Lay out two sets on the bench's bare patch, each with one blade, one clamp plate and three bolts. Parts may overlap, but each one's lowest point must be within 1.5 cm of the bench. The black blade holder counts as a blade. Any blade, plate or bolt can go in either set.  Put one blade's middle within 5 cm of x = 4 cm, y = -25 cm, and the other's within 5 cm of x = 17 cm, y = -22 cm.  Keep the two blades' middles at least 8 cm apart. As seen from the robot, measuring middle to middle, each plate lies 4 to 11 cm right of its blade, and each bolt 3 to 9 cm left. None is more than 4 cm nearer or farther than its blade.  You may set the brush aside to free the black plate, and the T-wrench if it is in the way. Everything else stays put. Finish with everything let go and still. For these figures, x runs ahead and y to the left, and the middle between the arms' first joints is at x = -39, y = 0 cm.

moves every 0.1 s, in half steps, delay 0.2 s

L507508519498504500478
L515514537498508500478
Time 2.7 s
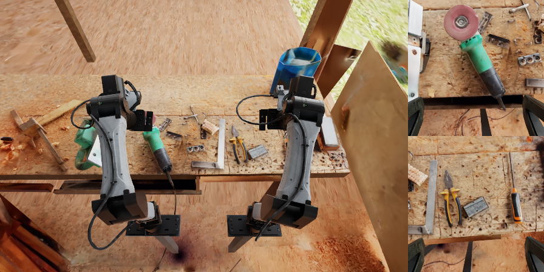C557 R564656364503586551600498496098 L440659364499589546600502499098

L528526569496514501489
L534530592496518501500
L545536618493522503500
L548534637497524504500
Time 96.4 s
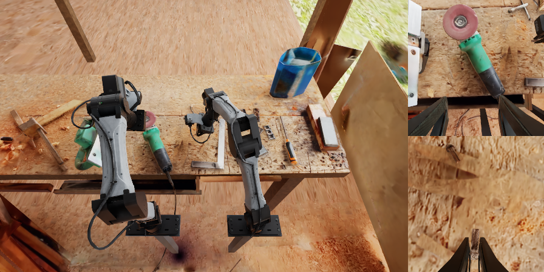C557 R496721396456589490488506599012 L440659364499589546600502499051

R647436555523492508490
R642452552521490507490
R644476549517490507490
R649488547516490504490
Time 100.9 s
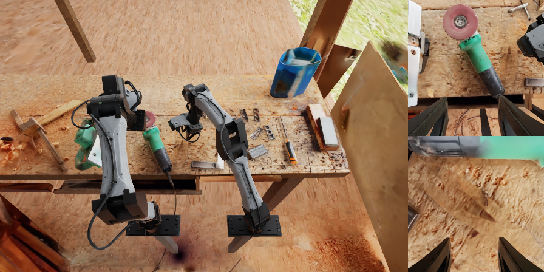C557 R476712386465591479449500586047 L440659364499589546600502499051

R482560497
R496546499
R498528500
R498512502
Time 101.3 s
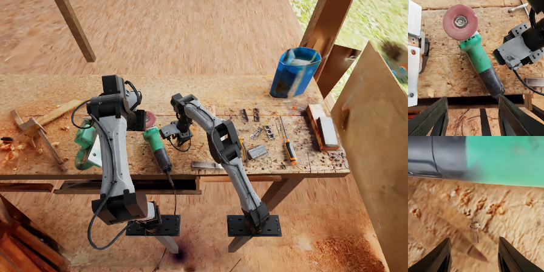C557 R468724385466592480447498585047 L440659364499589546600502499051

R500504502
R497500504
R495494505503504507500
R495498507503504505500
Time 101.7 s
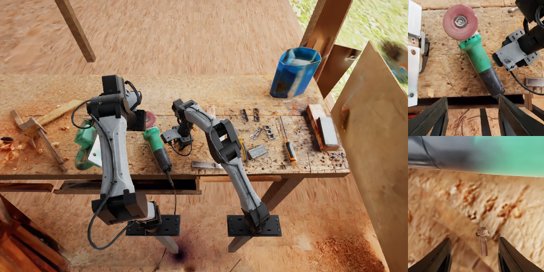C557 R469731384467592479447500585047 L440659364499589546600502499051

R495506505
R495506505
R497506506
R499506506
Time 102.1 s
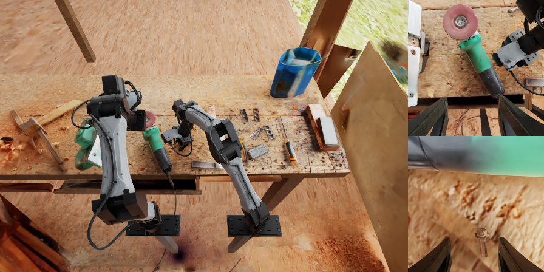C557 R469731384465591480448499586047 L440659364499589546600502499051

R501506506
R501506506
R499506506
R499506506
R499506506
R501506506502500500460
R501506506502500500460
R501504508502500500476
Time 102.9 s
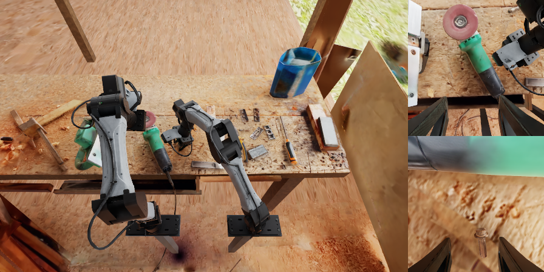C557 R468731384464591480449499586036 L440659364499589546600502499051

R501506508502500500490
R499504506502500500490
R499504506502500500490
R488452514507500505490
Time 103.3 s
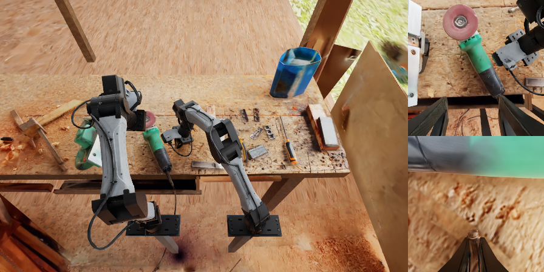C557 R468731384464591479449499586012 L440659364499589546600502499051

R476398523511500510490
R489372529513504510490
R503360533516510515490
R564386532510530512490
R621390541510550512490
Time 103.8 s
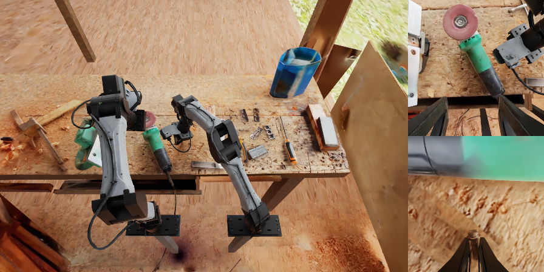C557 R468724385465592480449499586011 L440659364499589546600502499051

R663390545511564510490
R673402543509568509490
R667422534507568507490
R661436531505566507490
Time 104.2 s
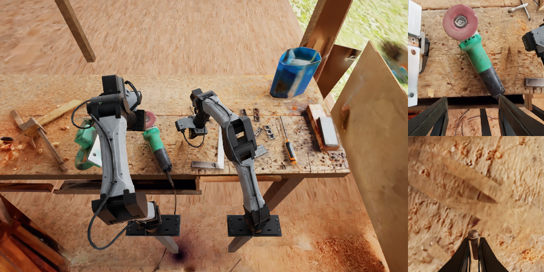C557 R489717390462592489471499596011 L440659364499589546600502499051

R661440531505566505490
R661440535509568505490
R661446535511568506490
R661450535511566506490
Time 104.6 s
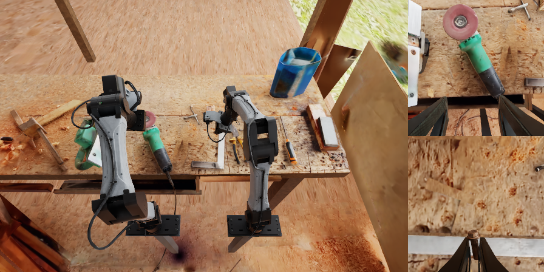C557 R519716395462592501508502600011 L440659364499589546600502499051

R639474530509558505490
R620494525510552504490
R565522512508532503490
R526542504505518505490
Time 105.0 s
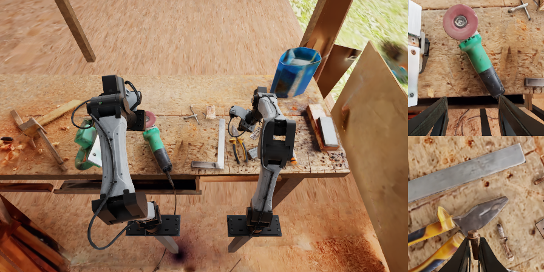C557 R546717401465592516541500591011 L440659364499589546600502499051

R502540500503508505490
R494536497499504506490
R494520501501502506490
R495508505503502505490
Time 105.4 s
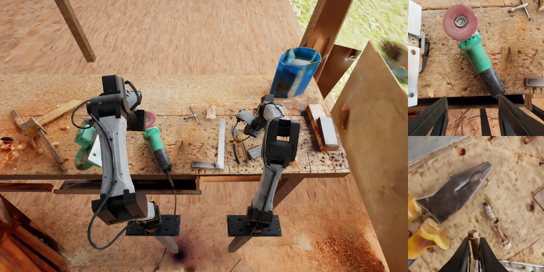C557 R553727401468592521550498586011 L440659364499589546600502499051

R495500507505502505490
R493502505503502505490
R494504501501502504515
R496504497499502504515
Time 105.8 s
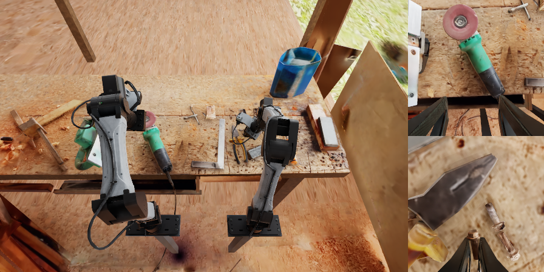C557 R553731402467592521550498586011 L440659364499589546600502499051

R497504493497502504512
R496506489495502503500
R496506489495502503500
R496506487495502503500
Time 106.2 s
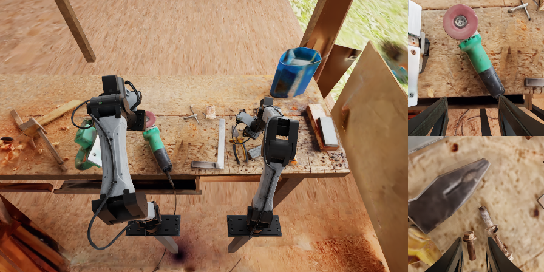C557 R553731403467591524550496586025 L440659364499589546600502499051

R496506487495502503500
R496506487495502503500
R496506487493502503500
R496506487495502503500
R497456504502502502500
R497408520510502504500
R502372525512506502500
R506338541522508501500
R538326532522538501500
R564326520522564503500
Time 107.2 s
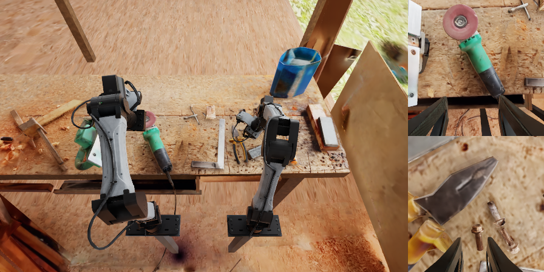C557 R553727401466592518551502586026 L440659364499589546600502499051

R578352506516580504500
R581380498511582506500
R562408493507570505500
R548426489507560505500
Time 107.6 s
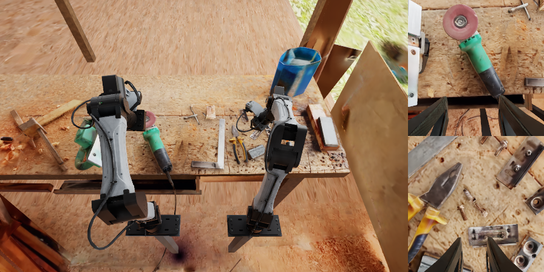C557 R561711402473592529572500569026 L440659364499589546600502499051

R530440488507544505500
R520446491508532503500
R512446498510520502500
R506446501514512502500
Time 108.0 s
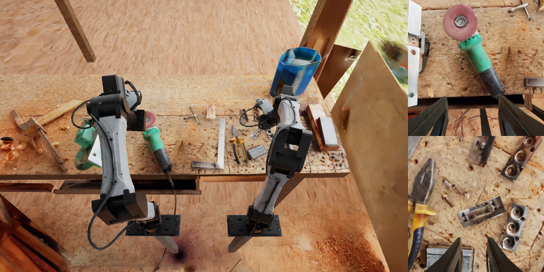C557 R569708400481593532588503547026 L440659364499589546600502499051

R504444503514506500500
R504444503514504500500
R503442505516504500500
R503442505516504500500
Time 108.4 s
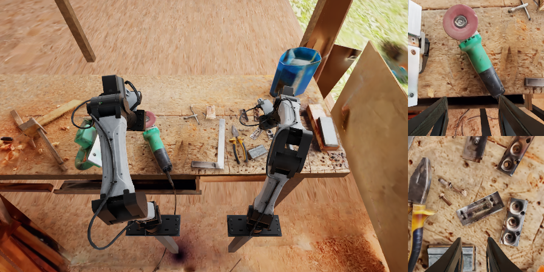C557 R569708399482593531591503542026 L440659364499589546600502499051

R501448504514502500500
R497464504510502502500
R495482503
R497492504
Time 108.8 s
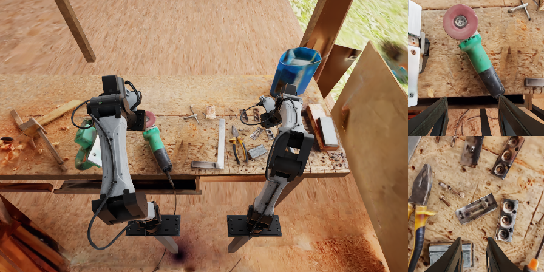C557 R570703399484592536591500541026 L440659364499589546600502499051

R497494504
R499494504
R499494504
R502494502
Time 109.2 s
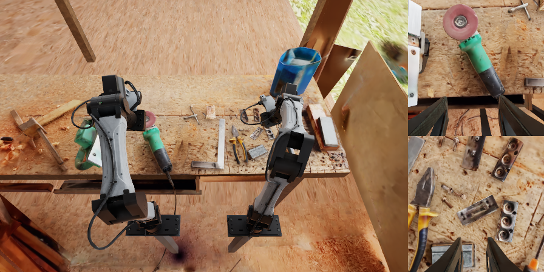C557 R570702399483591537592501540026 L440659364499589546600502499051

R501494504
R501496504
R502496502
hold
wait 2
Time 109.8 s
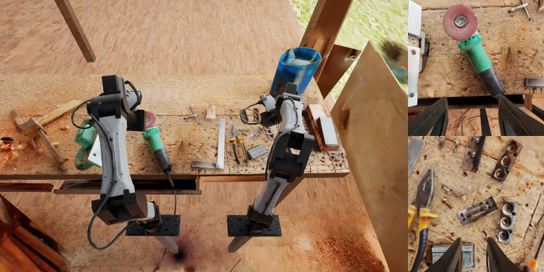C557 R570701400482591538592501540026 L440659364499589546600502499051

hold
hold
hold
hold
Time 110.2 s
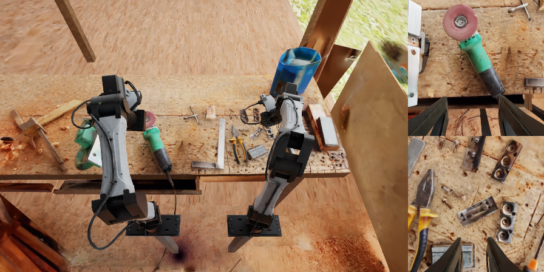C557 R570701400482591538592501540026 L440659364499589546600502499051

hold
hold
hold
hold
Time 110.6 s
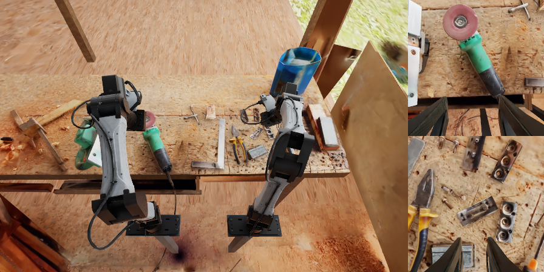C557 R570701400483591538592501540026 L440659364499589546600502499051

hold
hold
hold
hold
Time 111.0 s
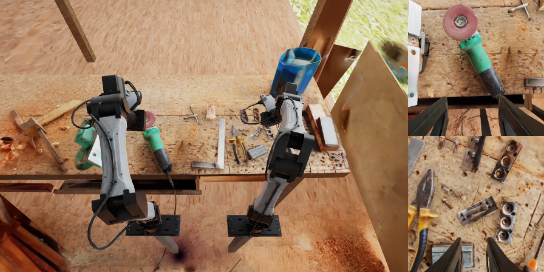C557 R570701400483591538592501540026 L440659364499589546600502499051

done
